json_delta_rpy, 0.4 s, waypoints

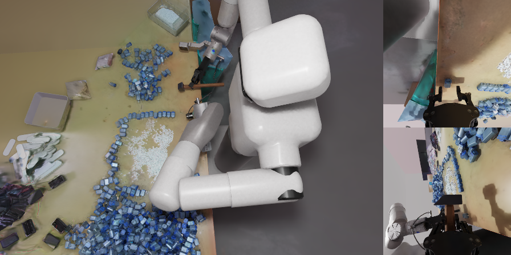R 197 -245 98, 58 78 -24, -14 -19 -97, 24. L 190 -128 39, 6 -36 -93, 99 15 0, 36. Camera 239 270 1080, -2 -31 -95, -100 8 0

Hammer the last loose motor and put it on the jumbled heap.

{"right": {"position": {"x": 0.2, "y": -0.2, "z": -0.1}, "grip": 0.12}, "left": {"position": {"x": -1.4, "y": -9.3, "z": -23.2}, "rotation": {"roll": 0.0, "pitch": 0.1, "yaw": -0.5}, "grip": 0.11}}
